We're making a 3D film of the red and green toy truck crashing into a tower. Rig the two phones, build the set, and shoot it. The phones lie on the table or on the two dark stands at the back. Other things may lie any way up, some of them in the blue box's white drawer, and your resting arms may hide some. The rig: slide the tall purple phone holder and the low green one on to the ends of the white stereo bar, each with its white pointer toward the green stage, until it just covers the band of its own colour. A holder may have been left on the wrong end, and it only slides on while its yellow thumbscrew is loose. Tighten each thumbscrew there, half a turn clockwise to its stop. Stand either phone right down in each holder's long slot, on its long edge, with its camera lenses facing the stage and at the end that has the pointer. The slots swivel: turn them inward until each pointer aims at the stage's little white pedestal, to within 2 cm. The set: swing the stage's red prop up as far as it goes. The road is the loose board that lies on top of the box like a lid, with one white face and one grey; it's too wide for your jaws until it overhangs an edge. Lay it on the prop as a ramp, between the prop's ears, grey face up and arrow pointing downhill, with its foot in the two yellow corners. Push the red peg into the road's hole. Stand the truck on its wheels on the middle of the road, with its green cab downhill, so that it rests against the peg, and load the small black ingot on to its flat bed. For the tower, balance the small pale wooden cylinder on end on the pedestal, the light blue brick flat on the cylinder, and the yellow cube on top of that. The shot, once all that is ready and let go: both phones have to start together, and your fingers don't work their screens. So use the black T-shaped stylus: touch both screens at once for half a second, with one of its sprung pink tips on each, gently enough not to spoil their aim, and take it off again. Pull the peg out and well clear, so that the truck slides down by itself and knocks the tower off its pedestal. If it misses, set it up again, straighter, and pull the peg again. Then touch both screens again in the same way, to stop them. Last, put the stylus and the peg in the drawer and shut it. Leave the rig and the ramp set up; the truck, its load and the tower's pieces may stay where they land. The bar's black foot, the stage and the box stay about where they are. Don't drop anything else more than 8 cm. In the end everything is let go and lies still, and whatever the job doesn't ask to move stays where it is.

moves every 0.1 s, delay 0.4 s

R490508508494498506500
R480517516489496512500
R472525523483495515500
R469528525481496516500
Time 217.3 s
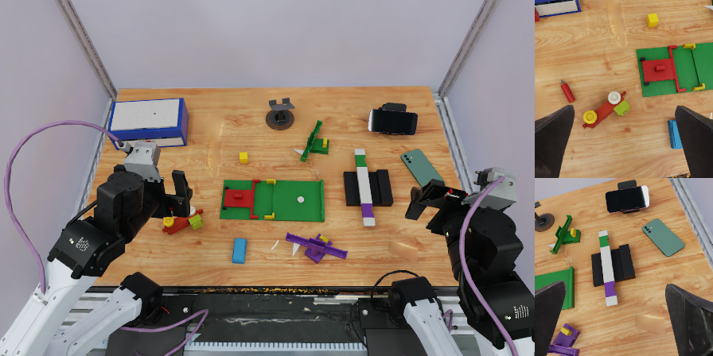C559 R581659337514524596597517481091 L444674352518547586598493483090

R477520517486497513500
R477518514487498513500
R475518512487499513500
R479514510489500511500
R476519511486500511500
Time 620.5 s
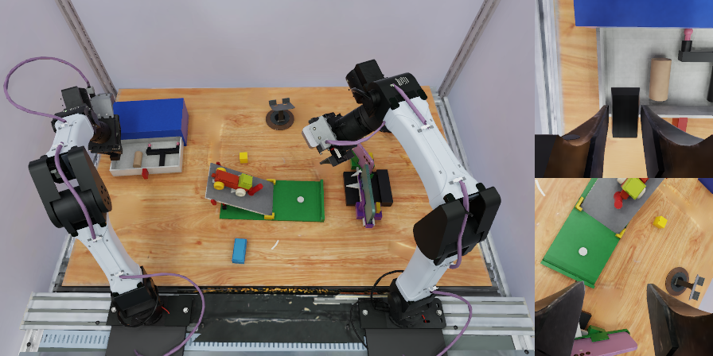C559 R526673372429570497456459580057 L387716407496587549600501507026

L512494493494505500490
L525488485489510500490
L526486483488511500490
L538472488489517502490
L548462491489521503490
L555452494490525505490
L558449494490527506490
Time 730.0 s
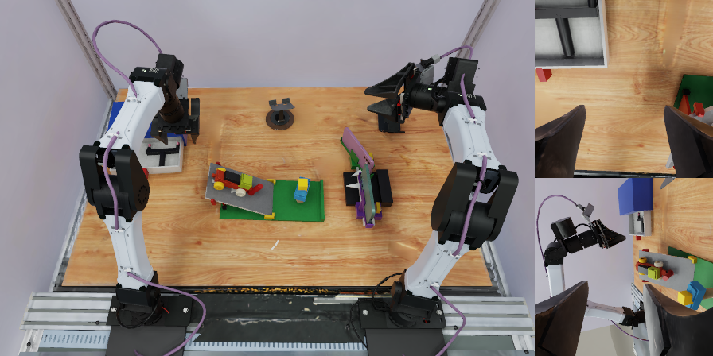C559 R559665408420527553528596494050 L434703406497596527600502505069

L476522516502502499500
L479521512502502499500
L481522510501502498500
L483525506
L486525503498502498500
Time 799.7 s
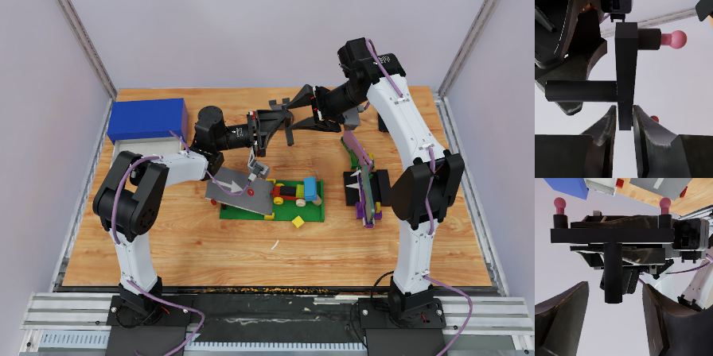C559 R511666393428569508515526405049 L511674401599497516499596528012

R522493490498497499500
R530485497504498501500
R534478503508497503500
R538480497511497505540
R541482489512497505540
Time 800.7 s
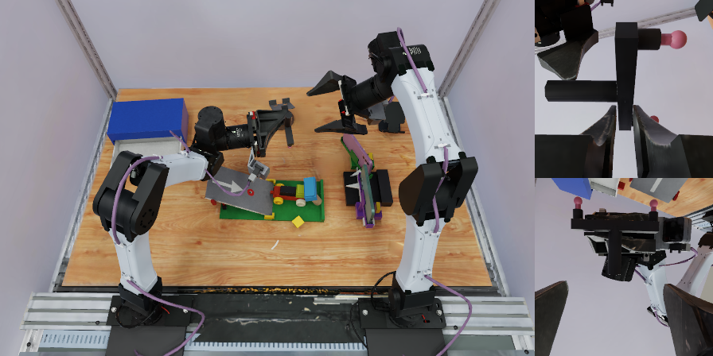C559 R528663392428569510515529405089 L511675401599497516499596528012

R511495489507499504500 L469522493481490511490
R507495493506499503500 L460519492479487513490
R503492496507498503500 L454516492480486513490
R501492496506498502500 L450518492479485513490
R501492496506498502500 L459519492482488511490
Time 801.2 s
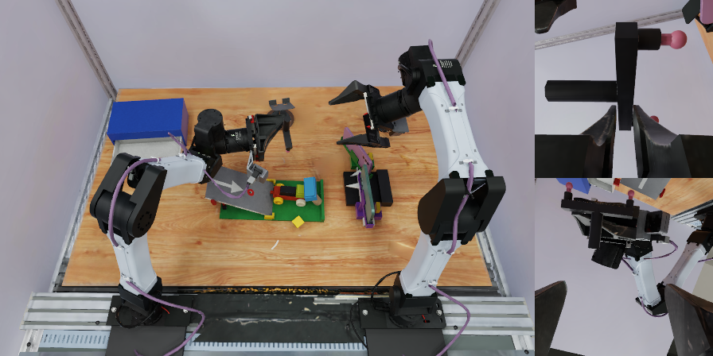C559 R538661383426566514513533407090 L507679398598505520491598516012

R501492496505499502500 L459522492481489512490
R501493496505499502500 L457524492480488512490
R501494497503500502500 L462522493482490510490
R500497499 L459520492483489510490
L457521491482488511490
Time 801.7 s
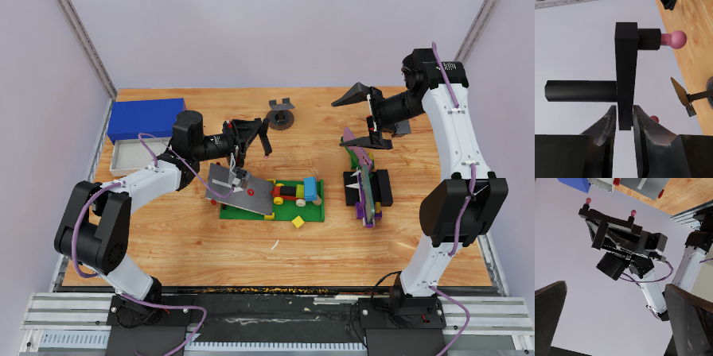C559 R538660383426565514514536408090 L492680395592520534480598499012

R500503502 L463519492484490509490
R500502501 L461517493484489510490
R500502501 L459514495484489510490
R500502501 L465509497486491508490
R500502501 L462504498487490508490
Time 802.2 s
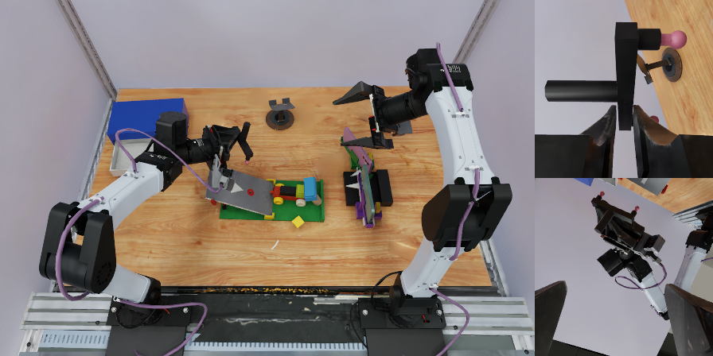C559 R538658382424563517513540409090 L476686393582539543470592475012

R500502501 L460503497487489509490
R500502501 L467501497489491507490
R500502501 L465502497488490508490
R500502501 L461504497486489508490
R500502501 L466502497488490507490
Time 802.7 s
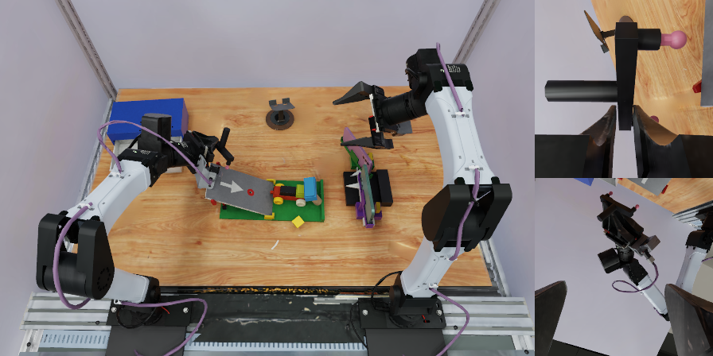C559 R538658382424563517513540409090 L463691393571554546465583457012

L463506498486489508490
L461512497484489509490
L468511497485491507490
L464511497484489507490
L460512496483488508490
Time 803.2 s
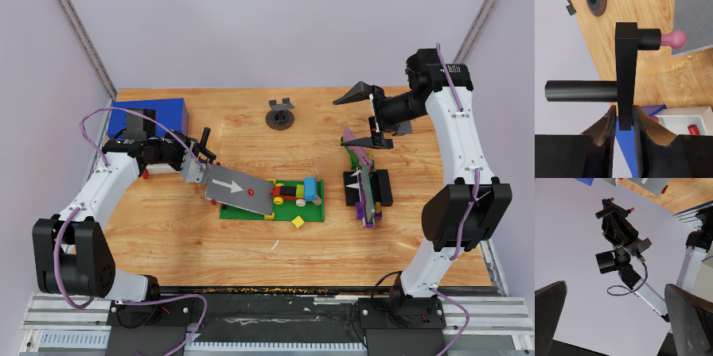C559 R538658382424563517513540409090 L449693393557567548465572440012

L466509497486490507490
L463510497485489507490
L461512495483488508490
L467508497485490506490
L464511497484488507490
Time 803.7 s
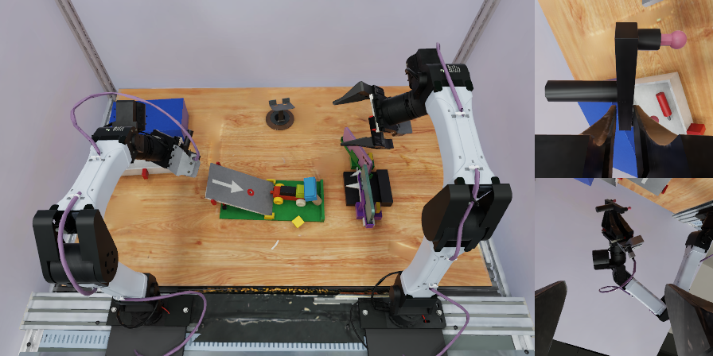C559 R538658382424563516513540409090 L436697394544579544467559426012

L460513494483486507490
L466510495485488506490
L463512495483486506490
L461513495482485507490
L468510495484487505490
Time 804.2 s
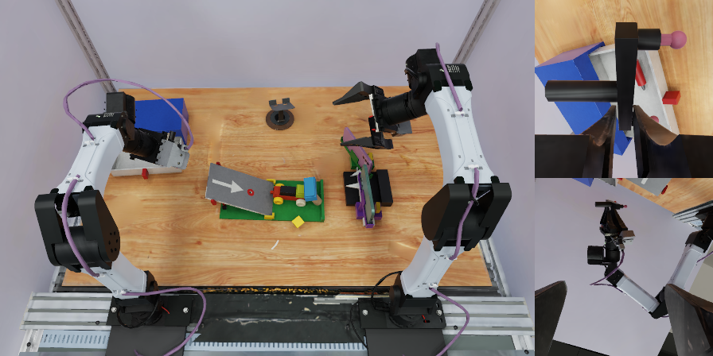C559 R538659382424563516513539409090 L424701394529588537472545415012

L466514494483486506490
L462515493481485507490
L468512494484487506490
L466516497483486506490
L468516496483486505490
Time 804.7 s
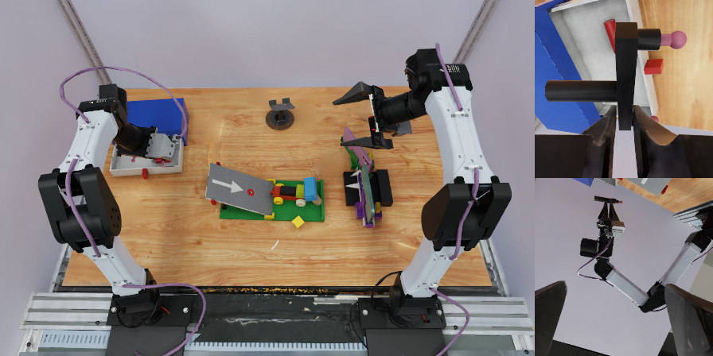C559 R538659382424563516513539409090 L410706396514596525483527405012

L470513498485487505490
L474514499487489504490
L479512495488490503490
L483508497490492502490
L485507498491493501490
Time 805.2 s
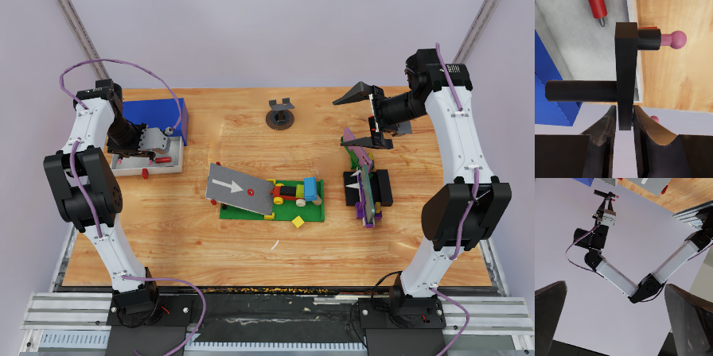C559 R538659382424563516513539409090 L398712401502599513494513401012

L488506496492494500490
L491505493493494499490
L493504492493495499490
L493504494494495499490
L493504497494496499490
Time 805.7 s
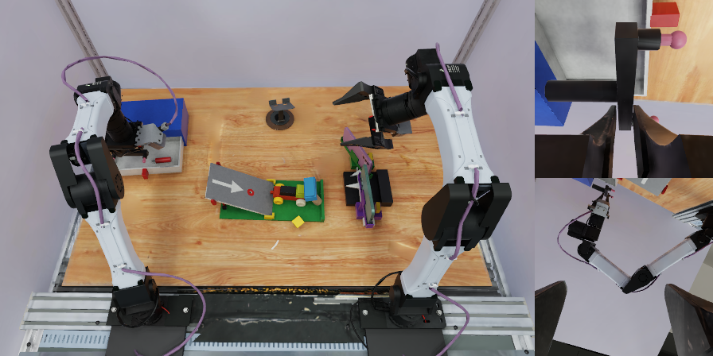C559 R538659382424563516513539409090 L392715404497600507500507400012

L492506497494496499490
L494505495494496498490
L495503492494496498490
L497501490495497498490
L498500490495497498490
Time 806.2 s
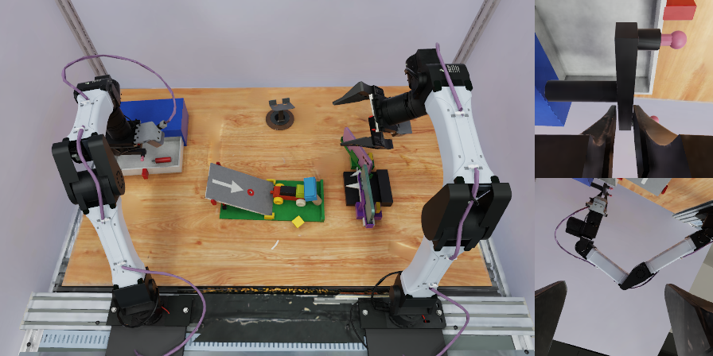C559 R538659382424563516513539409090 L390717406496600506502506400012

L498501490495497498490
L498501490495497498490
L498501491495498498490
L500501493496499498490
L501501495
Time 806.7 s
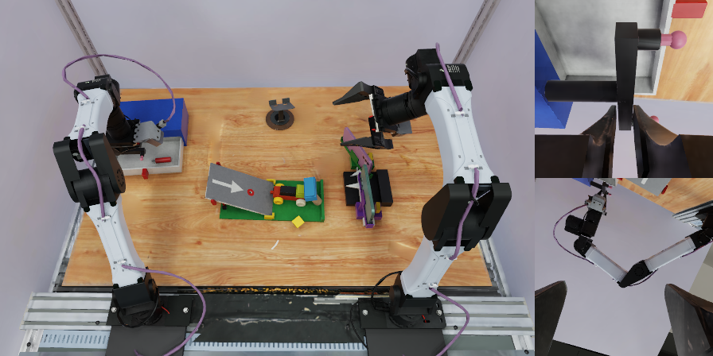C559 R538659382424563516513539409090 L389717406496600504504505400012

L502501497
L502500500
L502500501
L501500502
L501500502
